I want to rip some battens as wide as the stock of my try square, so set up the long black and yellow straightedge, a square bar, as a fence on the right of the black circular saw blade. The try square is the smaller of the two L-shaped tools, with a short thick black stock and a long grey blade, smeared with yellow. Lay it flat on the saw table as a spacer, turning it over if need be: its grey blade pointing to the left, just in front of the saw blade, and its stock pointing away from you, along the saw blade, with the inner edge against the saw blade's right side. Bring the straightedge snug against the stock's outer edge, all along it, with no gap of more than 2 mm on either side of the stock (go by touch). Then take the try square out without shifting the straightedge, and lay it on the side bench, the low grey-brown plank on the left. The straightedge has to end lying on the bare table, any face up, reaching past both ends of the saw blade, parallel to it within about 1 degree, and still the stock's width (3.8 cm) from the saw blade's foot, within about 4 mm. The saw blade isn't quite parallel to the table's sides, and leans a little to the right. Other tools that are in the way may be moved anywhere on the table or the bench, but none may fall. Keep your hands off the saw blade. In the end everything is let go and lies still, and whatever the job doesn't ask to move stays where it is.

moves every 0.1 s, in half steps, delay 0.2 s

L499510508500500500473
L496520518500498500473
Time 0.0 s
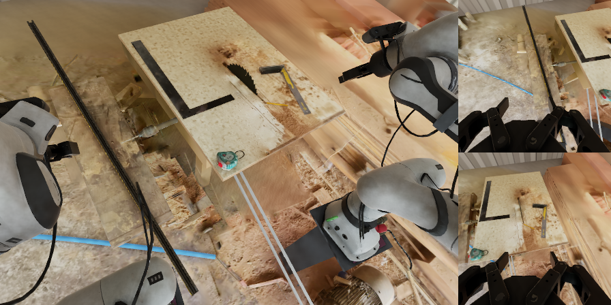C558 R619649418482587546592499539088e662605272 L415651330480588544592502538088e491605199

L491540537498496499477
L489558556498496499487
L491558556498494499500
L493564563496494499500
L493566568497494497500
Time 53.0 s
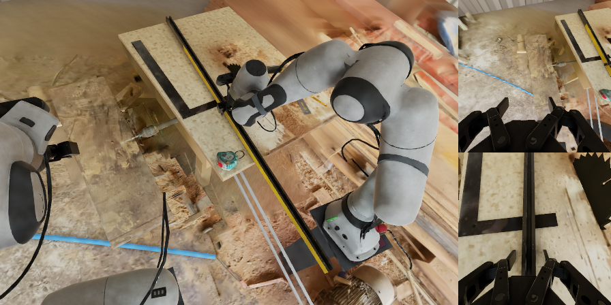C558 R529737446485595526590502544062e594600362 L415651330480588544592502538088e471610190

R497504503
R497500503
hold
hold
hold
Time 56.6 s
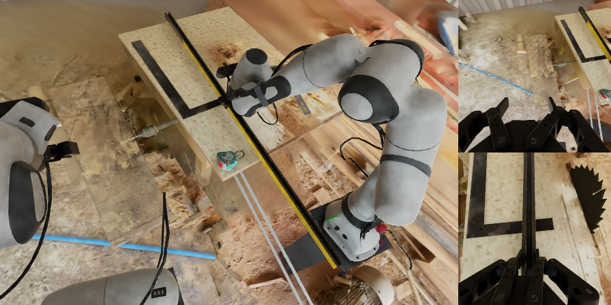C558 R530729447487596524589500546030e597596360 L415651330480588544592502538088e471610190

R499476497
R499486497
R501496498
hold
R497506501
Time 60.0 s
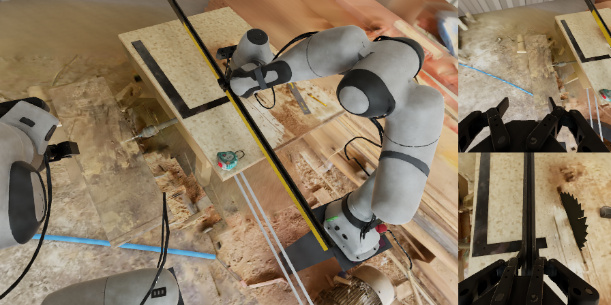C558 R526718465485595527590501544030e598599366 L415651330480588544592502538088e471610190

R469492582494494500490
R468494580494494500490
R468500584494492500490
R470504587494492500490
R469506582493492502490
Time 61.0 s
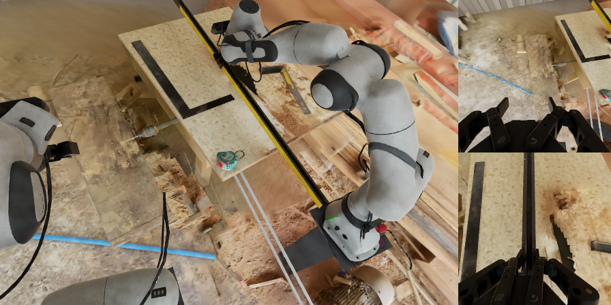C558 R522715497486595526589500546030e594619383 L415651330480588544592502538088e471610190

R497512571495488502490
R513510566494488504490
R526510560494486504490
R520506541494488504490
R537504528494486504490
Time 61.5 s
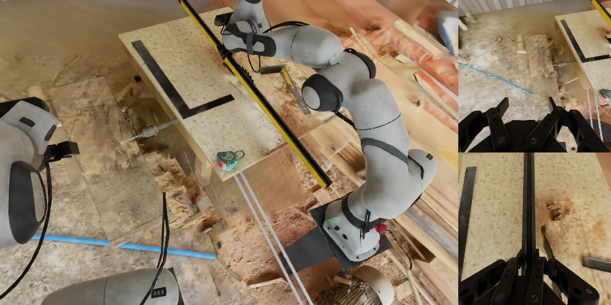C558 R527717512486596526587500549030e596631392 L415651330480588544592502538088e471610190

R550504513494486504490
R538502501494486504490
R550500484494488504490
R560498468494488504490
R555494458494488504490
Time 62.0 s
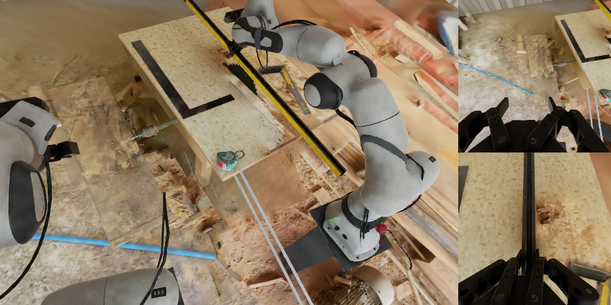C558 R537718519485596525585500552030e601633396 L415651330480588544592502538088e471610190

R562490443494488504490
R569486431494490506490
R566486426494490506490
R571486417494490506490
R576486410494490504490
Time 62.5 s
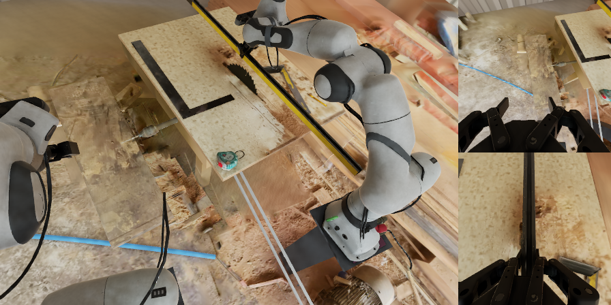C558 R550718517484596525584500555030e606624394 L415651330480588544592502538088e471610190

R571486411496492505490
R573488407496492505490
R575488406496492505490
R566488413496492505490
R565498417496492505490
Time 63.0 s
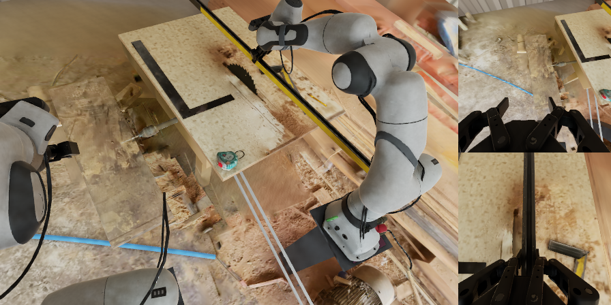C558 R564718508484596523583500556030e612611389 L415651330480588544592502538088e471610190

R562506418498492506490
R551526427498492506490
R543540432500494506490
R525556445501494504490
R511562455501494504490
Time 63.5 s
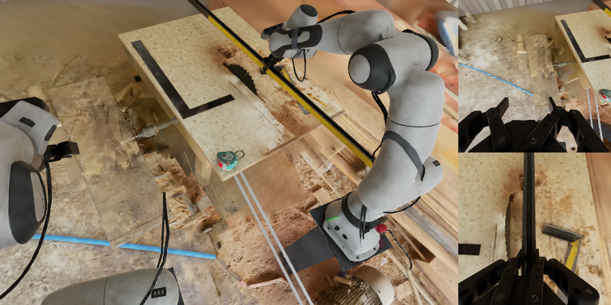C558 R576722499483596522582502558030e617604386 L415651330480588544592502538088e471610190

R501544466501496504490
R495542477501496504490
R495538485
R495536490
R497534490
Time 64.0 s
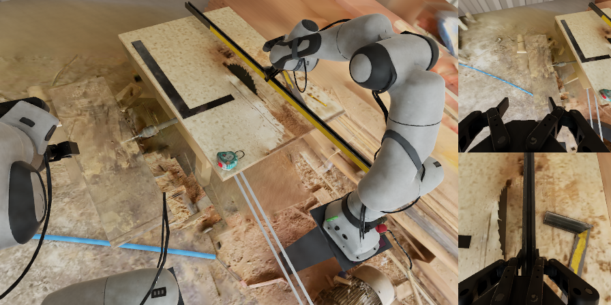C558 R578732495483596521581502558030e618605387 L415651330480588544592502538088e471610190

R497530490
R497526490
R496516492
R496514492
R494514492
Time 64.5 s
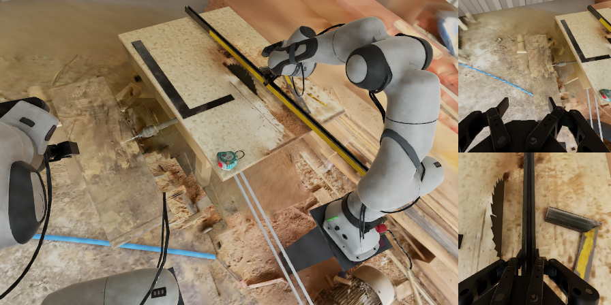C558 R578738494483596521581502558030e617608389 L415651330480588544592502538088e471610190

R494514494
R494514494
R496512492
R496510492
R496508492
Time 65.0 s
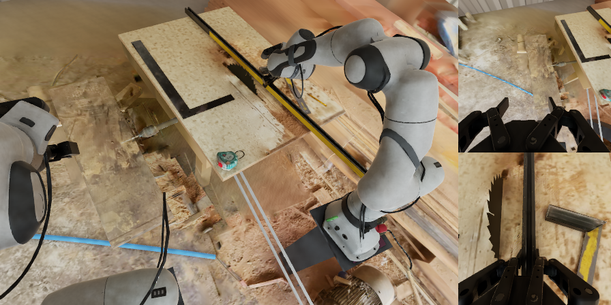C558 R578740494482596522581502558030e617609390 L415651330480588544592502538088e471610190

R496506492
R496504492
R496502492
R498502495
R498500495
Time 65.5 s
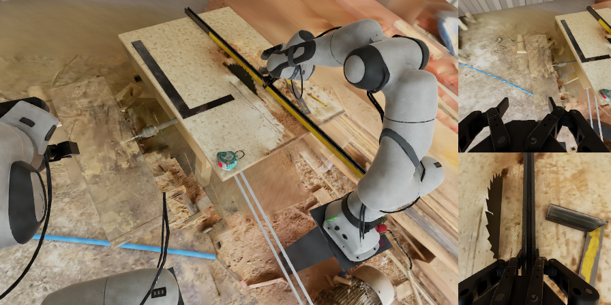C558 R578741494481596521581503559030e617609390 L415651330480588544592502538088e471610190

R499500496
R501498496
R501498496
R501498496
R501498496
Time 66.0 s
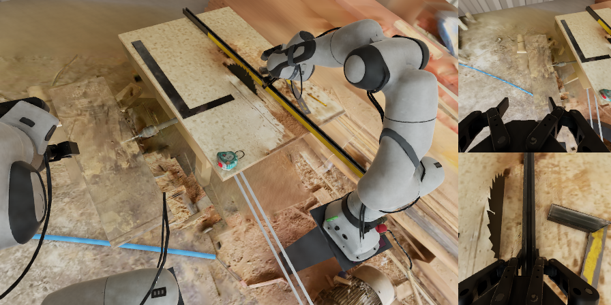C558 R577741493480596521580503560030e617609390 L415651330480588544592502538088e471610190

R501498496
R501498496
R501498496
R501498496
R501498496498500499515
R501498496498500499515
R501498496498500499515
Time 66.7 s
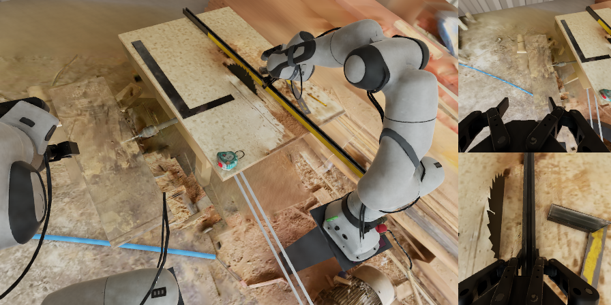C558 R577741493481596522580503560030e617609390 L415651330480588544592502538088e471610190

R501500496498500499508
R503508492
R503514492
R502514494
R501510498
